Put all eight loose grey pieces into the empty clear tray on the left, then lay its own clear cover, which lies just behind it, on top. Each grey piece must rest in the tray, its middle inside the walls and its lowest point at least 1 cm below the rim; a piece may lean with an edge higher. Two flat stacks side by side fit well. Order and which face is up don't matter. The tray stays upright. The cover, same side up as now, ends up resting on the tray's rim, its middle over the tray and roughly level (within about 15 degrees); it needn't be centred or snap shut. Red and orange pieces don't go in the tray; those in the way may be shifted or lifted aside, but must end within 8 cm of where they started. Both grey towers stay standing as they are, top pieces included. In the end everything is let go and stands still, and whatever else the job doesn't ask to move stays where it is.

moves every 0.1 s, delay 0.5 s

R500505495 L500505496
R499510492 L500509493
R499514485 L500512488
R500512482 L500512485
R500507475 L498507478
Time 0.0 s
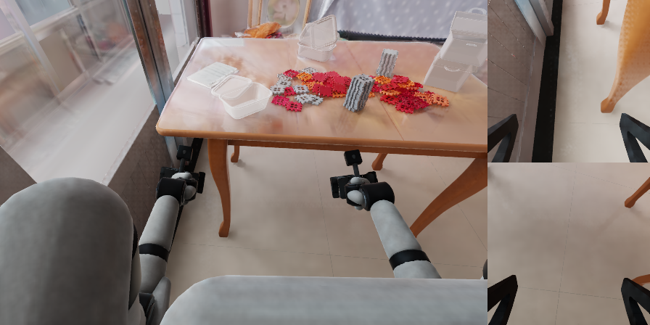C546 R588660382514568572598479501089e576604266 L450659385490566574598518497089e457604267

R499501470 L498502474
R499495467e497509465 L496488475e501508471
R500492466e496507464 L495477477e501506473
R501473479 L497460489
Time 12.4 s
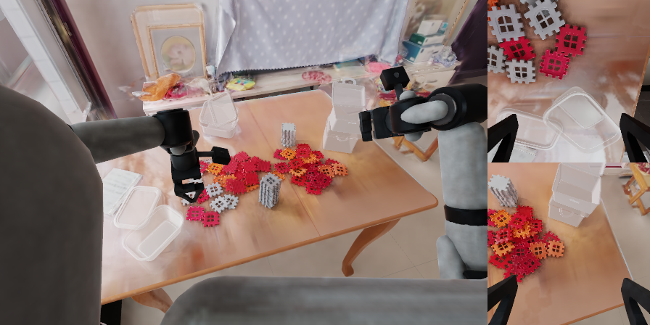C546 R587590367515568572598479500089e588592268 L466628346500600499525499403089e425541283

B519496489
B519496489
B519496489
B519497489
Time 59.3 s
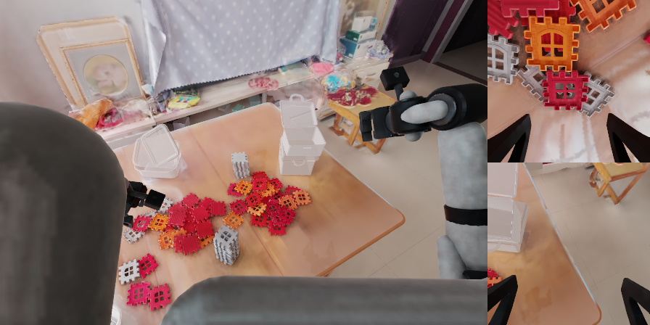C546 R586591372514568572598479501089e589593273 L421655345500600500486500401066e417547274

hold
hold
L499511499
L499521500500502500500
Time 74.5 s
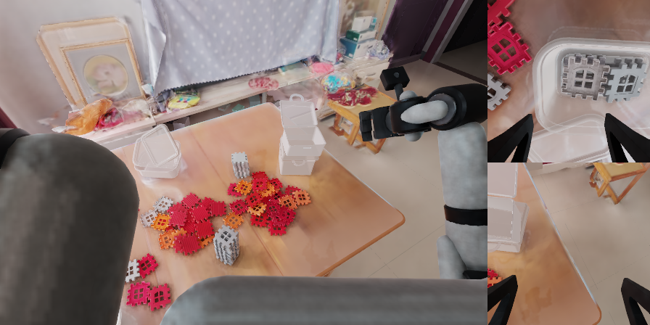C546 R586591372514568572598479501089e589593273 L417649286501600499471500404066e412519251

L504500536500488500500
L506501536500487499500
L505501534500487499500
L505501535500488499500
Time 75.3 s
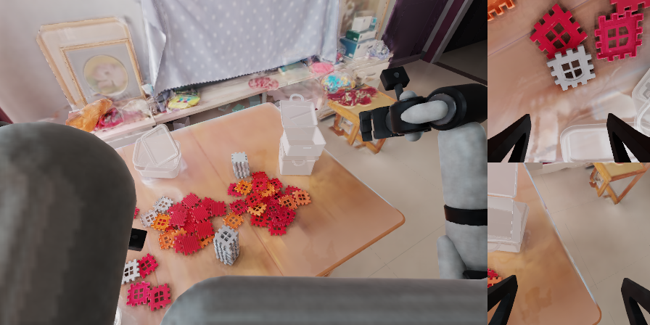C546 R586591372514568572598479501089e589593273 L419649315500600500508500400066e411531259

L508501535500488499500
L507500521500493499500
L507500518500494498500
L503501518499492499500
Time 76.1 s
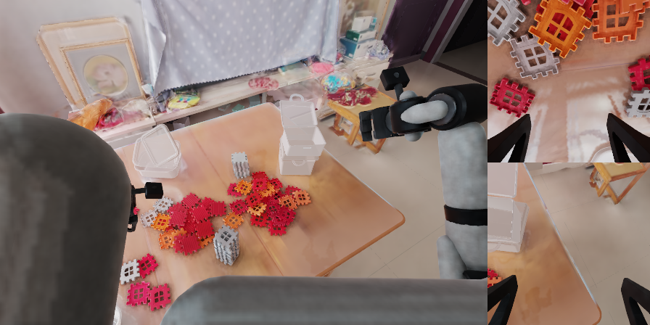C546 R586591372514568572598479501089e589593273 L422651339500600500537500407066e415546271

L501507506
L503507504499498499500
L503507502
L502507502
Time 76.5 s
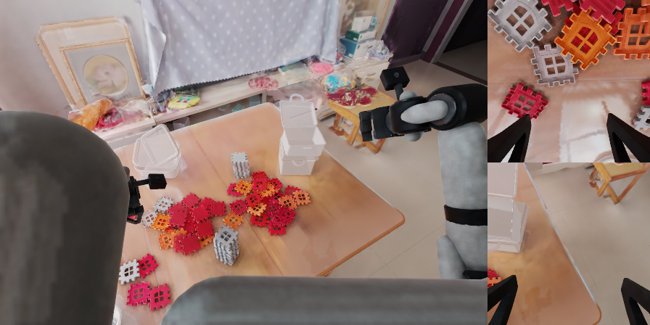C546 R586591372514568572598479501089e589593273 L422652346500600500545500411066e417550274

L502507502499499500500
L502506502
L503503501
L502501499
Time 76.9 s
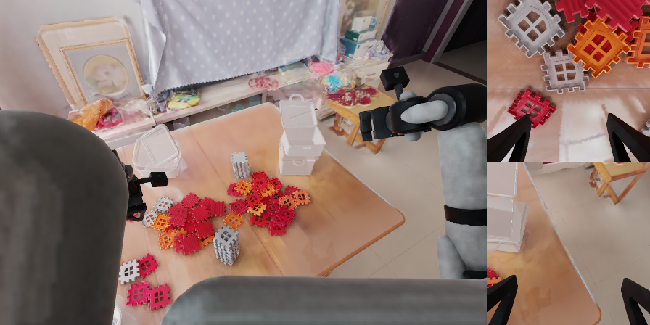C546 R586591372514568572598479501089e589593273 L422654348500600501547501412066e418553276

hold
hold
hold
hold
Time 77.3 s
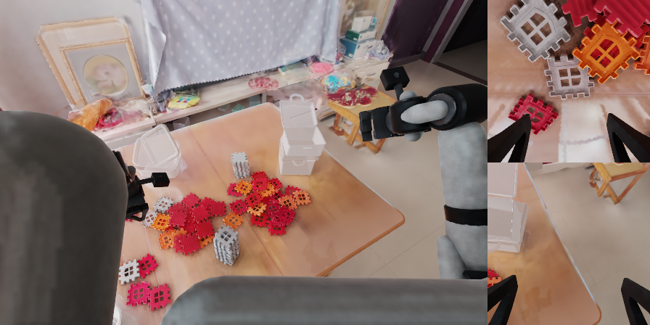C546 R586591372514568572598479501089e589593273 L423656350500600501548501412066e420555277

hold
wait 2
L504498505500508499500
L509497510500516500500
L511496513500519500500
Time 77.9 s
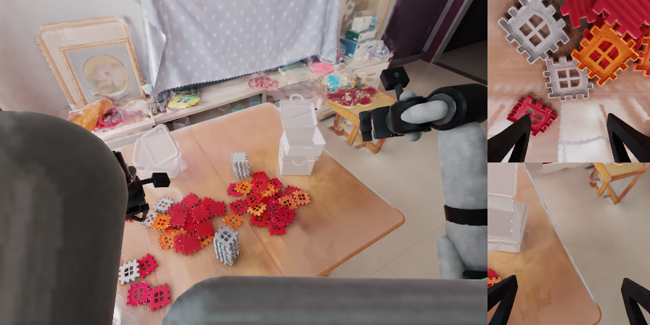C546 R586591372514568572598479501089e589593273 L423656349500600500548500412066e420555277

L514494515500520499500
L512493514501520500500
L511494513501520500500
L512495512500520500500
L512495513500520500500
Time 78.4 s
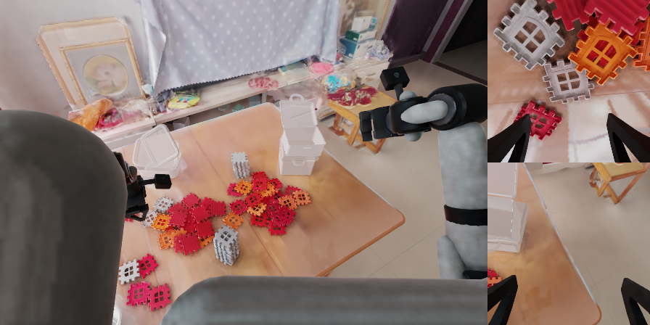C546 R586591372514568572598479501089e589593273 L425656351500600499532499405066e420555278

L513495514500520500500
L512495514500519500500
L508495510501512499500
L507495509501512499500
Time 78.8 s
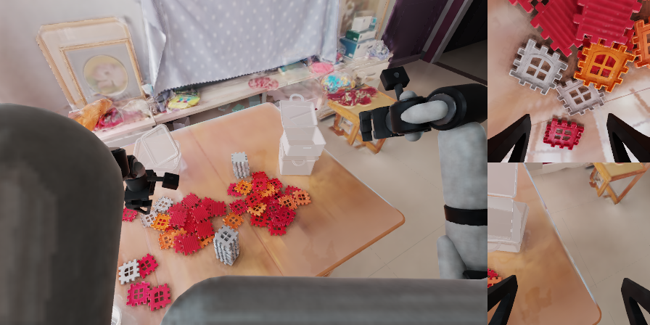C546 R586591372514568572598479501089e589593273 L429655356500600499504499400066e422555281

L505497509501516500500
L505497508501511500500
L506499507501505500500
L505502506501504500500
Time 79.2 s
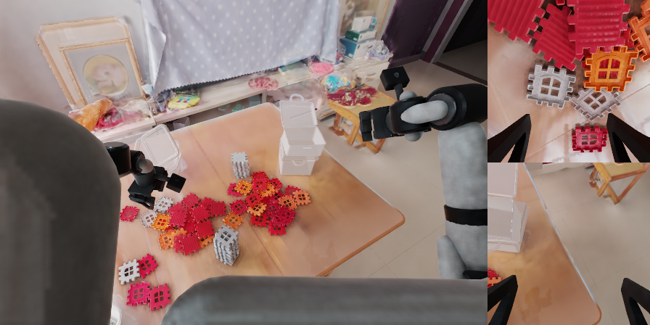C546 R586591372514568572598479501089e589593273 L433654360501600499480499402066e425556284

L504503506500503500500
L505503506500503499500
L506503505501503499500
L504501503
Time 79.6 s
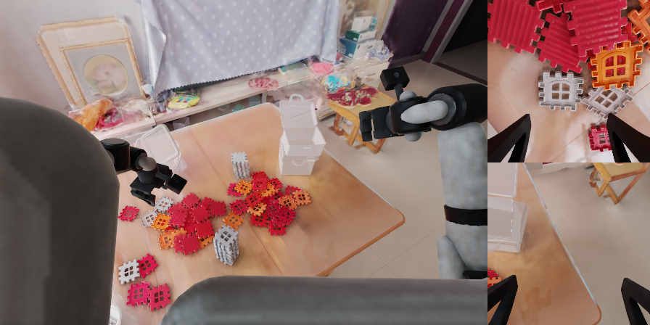C546 R586591372514568572598479501089e589593273 L434655362500600499466499406066e426557286

L502499501
hold
hold
L502499501
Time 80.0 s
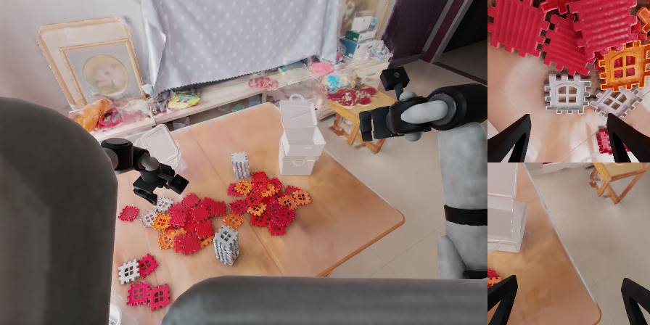C546 R586591372514568572598479501089e589593273 L435656364500600499463499407066e428559287

L502499501
hold
hold
hold
hold
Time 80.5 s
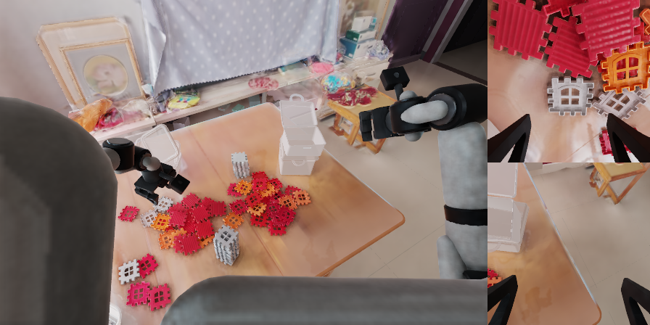C546 R586591372514568572598479501089e589593273 L436656364500600500462500408066e429559288

L501509500
L503519500
L504525498
L506523498
L504516500
L502511501
L502509501
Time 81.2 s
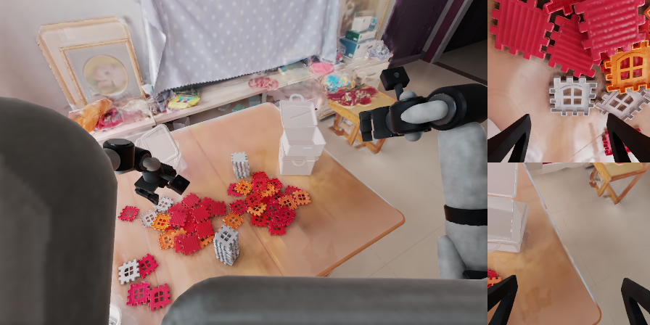C546 R586591372514568572598479501089e589593273 L435659365500600501462500408066e430561288

L502509500
L502505499499501500479
L502502499499501500479
L501500500500500500490
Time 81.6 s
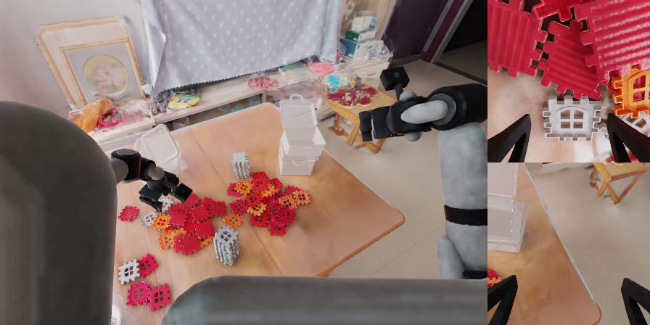C546 R586591372514568572598479501089e589593273 L436667364500600500461500408066e434565290

L500499500500500500494
L499499500500500500494
L500500500500499500494
L500491500500500500504
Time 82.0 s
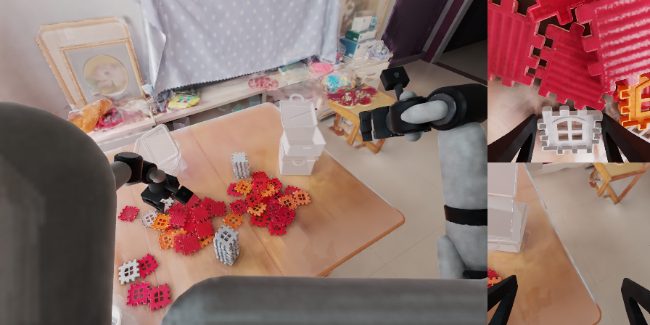C546 R586591372514568572598479501089e589593273 L437669364500600500460500408052e436567291

L500483500
L496471492
L489461485
L482461472
L477466460500498502500
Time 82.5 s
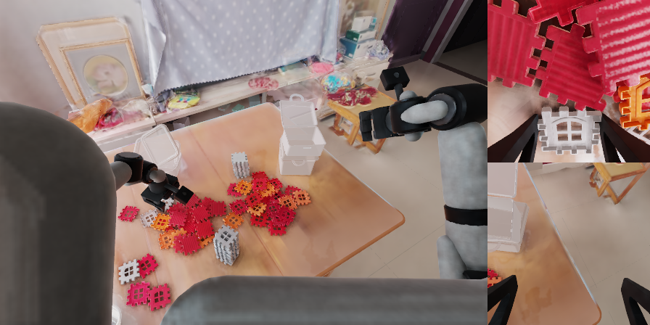C546 R586591372514568572598479501089e589593273 L437669364501600500460500408052e435566291

L479476459
L482483465
L486489469
L490493468
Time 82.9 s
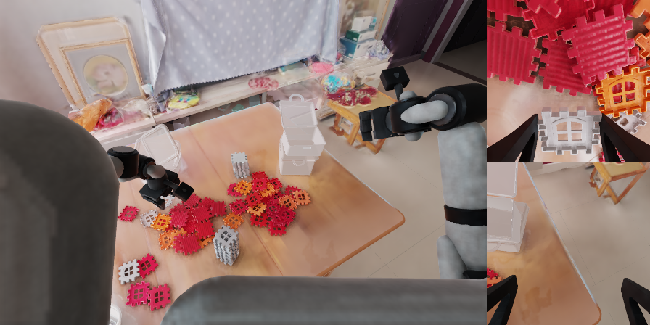C546 R586591372514568572598479501089e589593273 L439658359503600500459501409052e427559285

L487496466
L487497466
L488498466
L490499464
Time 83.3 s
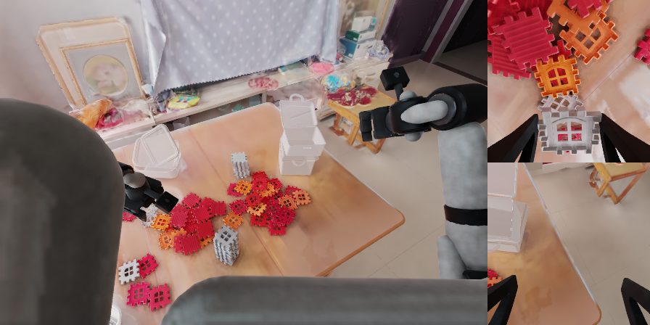C546 R586591372514568572598479501089e589593273 L433650342502600499460500408052e416544273

L489499463
L489499464
L488498465
L488499464
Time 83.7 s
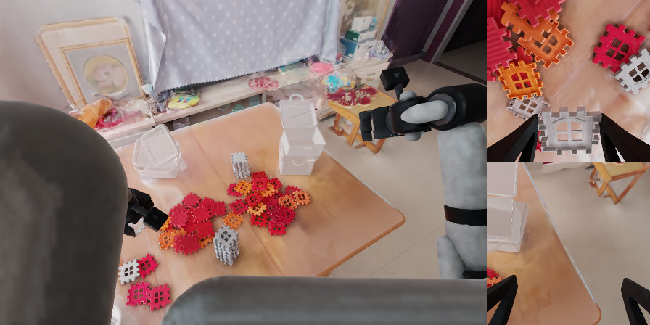C546 R586591372514568572598479501089e589593273 L429649329502600500460501408052e413536266

L489499464
L489499464
L489498464
L489498464
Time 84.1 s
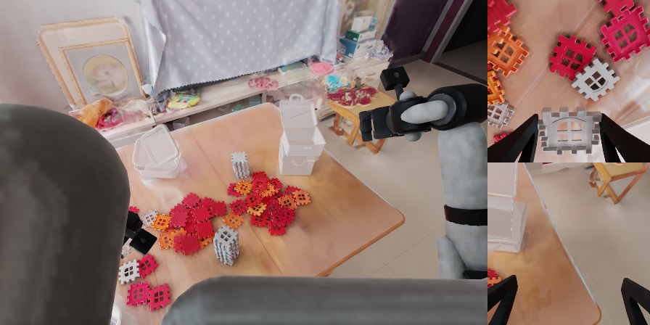C546 R586591372514568572598479501089e589593273 L426649315502600500460500408052e412529260

L490498463
L491499464
L491498464
L491498464
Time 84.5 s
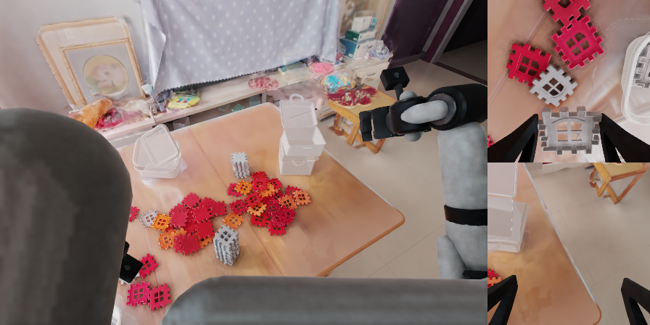C546 R586591372514568572598479501089e589593273 L422648301502600500461500408052e412523255

L491498464
L491499465
L495499478
L496499481
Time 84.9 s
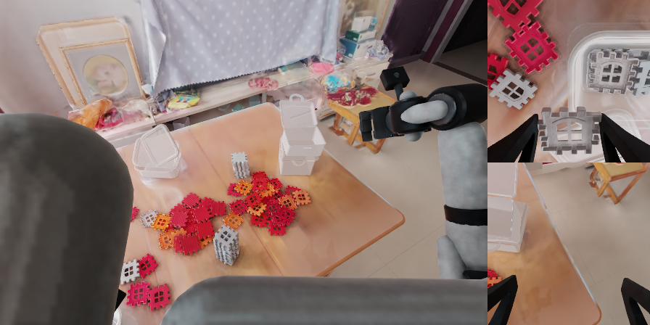C546 R586591372514568572598479501089e589593273 L418648287501600500461500408052e413519251

L495498482
L494498477
L496499483
L497502489
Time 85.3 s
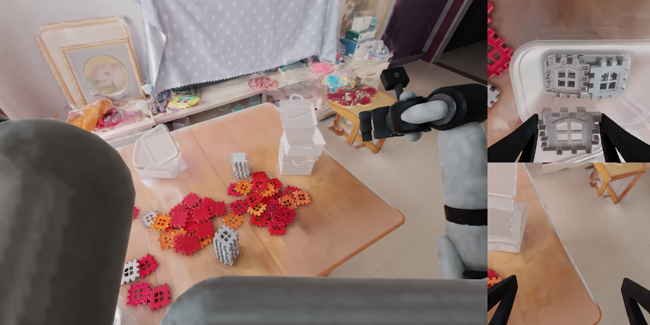C546 R586591372514568572598479501089e589593273 L415648274501600499461499408052e414515248

L497504490
L497505489
L497505492
L498505493
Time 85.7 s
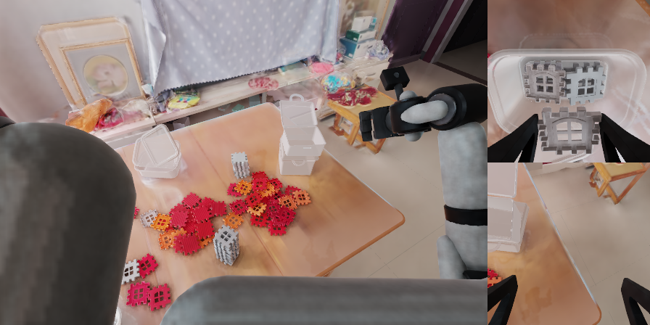C546 R586591372514568572598479501089e589593273 L415648269501600500461500408052e414514247

L498505493
L498505492
L499503495
L500501497
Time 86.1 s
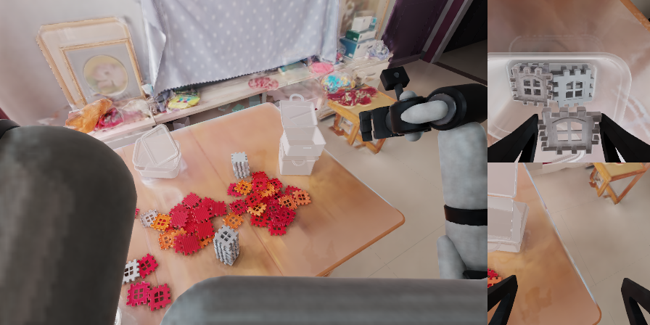C546 R586591372514568572598479501089e589593273 L413649265501600500461500408052e414515247

hold
hold
hold
hold
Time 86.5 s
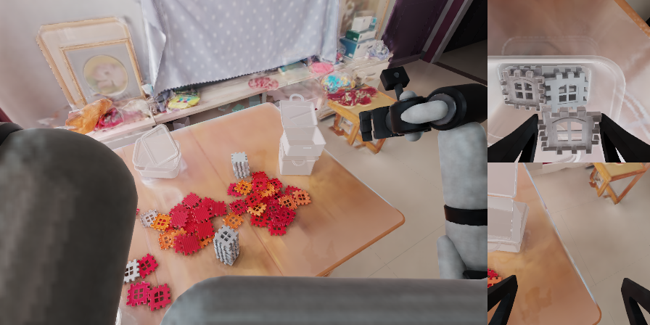C546 R586591372514568572598479501089e589593273 L413651263502600499461500408052e414516248

hold
L499510500500501501500
L499520501500503501500
L503522501
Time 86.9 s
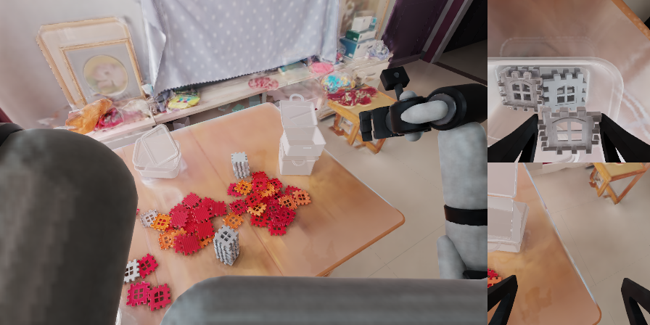C546 R586591372514568572598479501089e589593273 L413651263501600500461500408052e414517248

L503517504
L500512503
L499510502
L500505502500499500514
L501501503500499499507
L499499503
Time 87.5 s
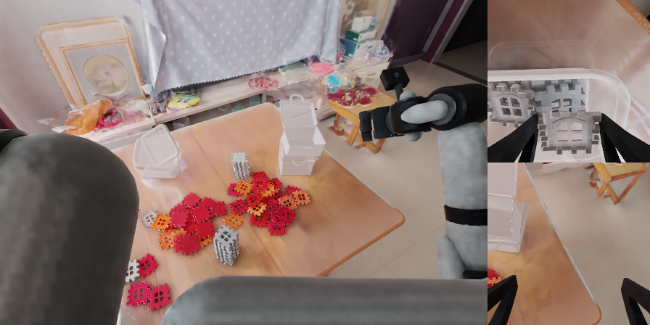C546 R586591372514568572598479501089e589593273 L413659262501600499458499409052e412523251

L498499503
L500499502
L501499503
L501499502
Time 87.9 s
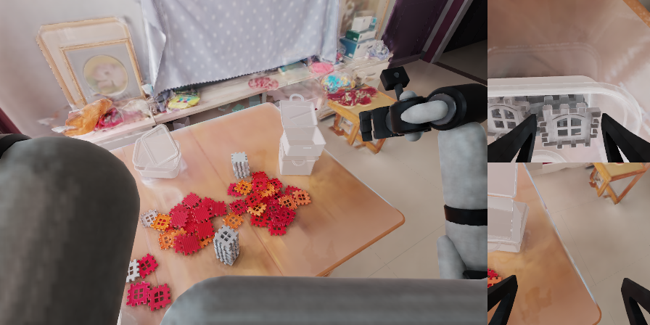C546 R586591372514568572598479501089e589593273 L413662262501600499459499409059e412526252

L501489501
L501478500
L499467505501501501500
L496463508
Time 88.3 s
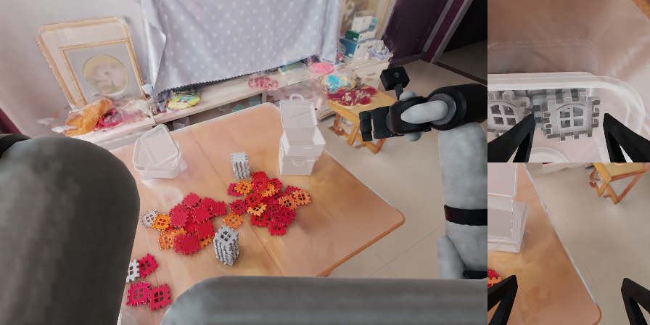C546 R586591372514568572598479501089e589593273 L412662262500600499459499409060e412526251

L499475520502509501508
L501487527503517500508
L505495535503519499505
L506497537503518499500
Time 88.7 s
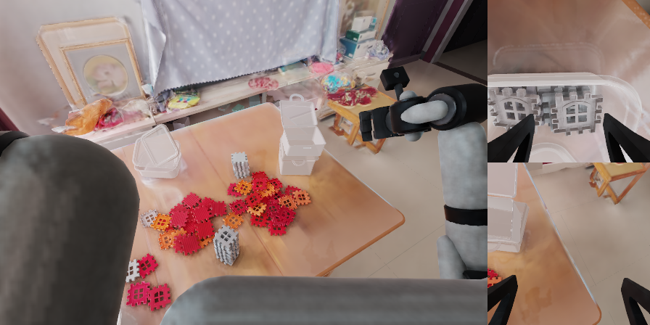C546 R586591372514568572598479501089e589593273 L414655263502600500459500409060e412522250

L506499537504518499500
L505499535503518499500
L505499536503518499500
L506498538504518500500
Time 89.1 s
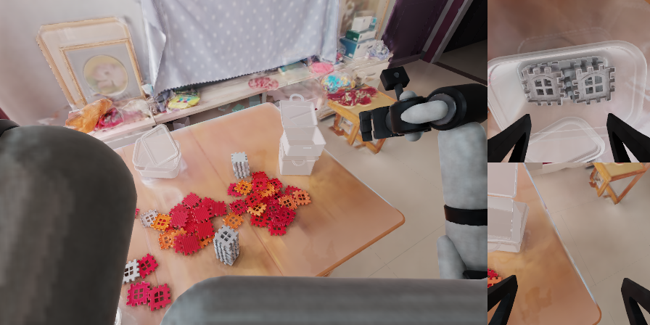C546 R586591372514568572598479501089e589593273 L415649273503600502443503418066e414516249

L506499537504518500500
L506499535503518499500
L503499522502511499500
L503500519503509499500
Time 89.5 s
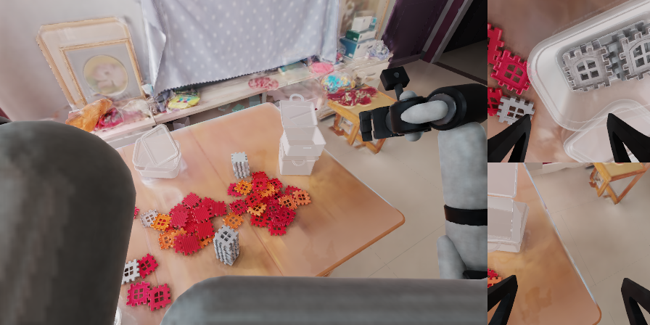C546 R586591372514568572598479501089e589593273 L418649287507600506423509436066e412520252

L504503518502512500500
L503502523503512500500
L505501513502507499500
L501506504
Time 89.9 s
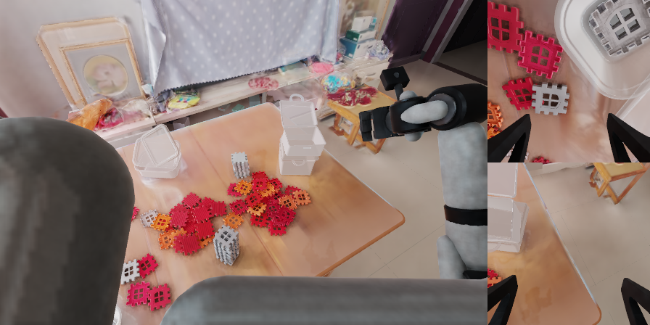C546 R586591372514568572598479501089e589593273 L420649299509599508412512454066e411524255

L500509503
L501509504
L502507504
L499506503
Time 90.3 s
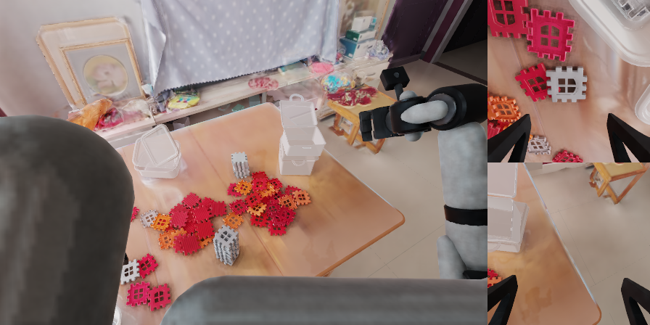C546 R586591372514568572598479501089e589593273 L422650307512599510406514468066e411529258

L499507502
L500507503500501501500
L500506503
L499503502
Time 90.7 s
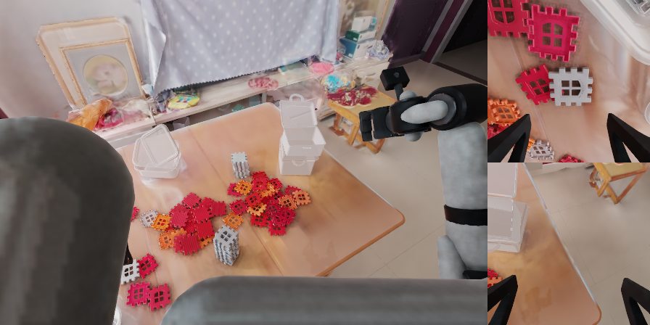C546 R586591372514568572598479501089e589593273 L423653308512599510406515469066e411532259

L497500500
L497499500
L497499500
L497499500
